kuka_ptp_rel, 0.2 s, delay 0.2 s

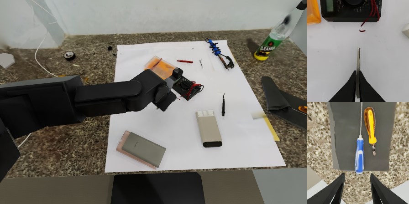R joints -60 79 85 -45 -11 68 -14, 388 -673 86, 12 16 -98, 82 -58 0, 44. L joints 50 -21 -85 106 52 36 -70, 480 -13 66, 23 -26 -94, -73 -68 1, 4. Torso joints 45. Base. Camera 219 26 516, 50 0 -87, 0 -100 0

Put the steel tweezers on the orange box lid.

R: GRIP(45.0)
L: PTP_REL {A1 0.74, A2 -0.62, A3 0.66, A4 0.62, A5 0.00, A6 0.00, A7 0.26}
L: GRIP(0.0)
